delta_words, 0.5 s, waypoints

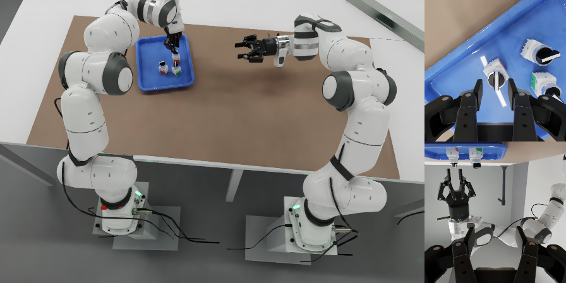R 128 938 882, -99 0 -17, 17 0 -99, 60. L -157 1024 975, 0 100 0, -41 0 -91, 36. Camera 1114, 2 90 43, 100 -2 0

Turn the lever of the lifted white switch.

R right 0 open 1 L left 16 up 88 near 24 tipaway 0 open 1
